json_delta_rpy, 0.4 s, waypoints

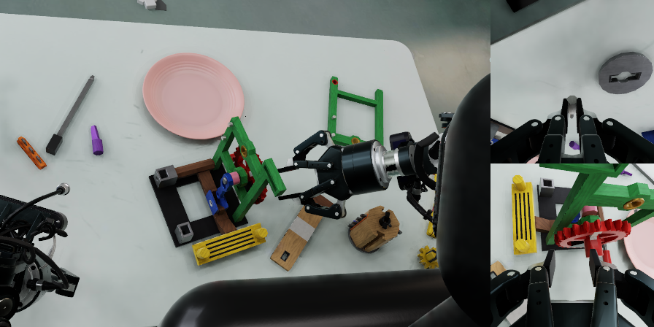R 331 -120 120, 17 64 -75, 94 13 32, 40. L 240 249 48, 34 -16 -93, 38 93 -3, 12. Camera 3 203 857, 42 -30 -85, -15 -95 27

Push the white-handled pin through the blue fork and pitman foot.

{"right": {"position": {"x": -56.1, "y": -9.4, "z": -13.0}, "rotation": {"roll": 15.6, "pitch": 4.1, "yaw": -20.4}}, "left": {"position": {"x": 59.5, "y": -85.1, "z": 1.4}, "rotation": {"roll": -4.7, "pitch": -3.3, "yaw": -26.5}, "grip": 0.00}}
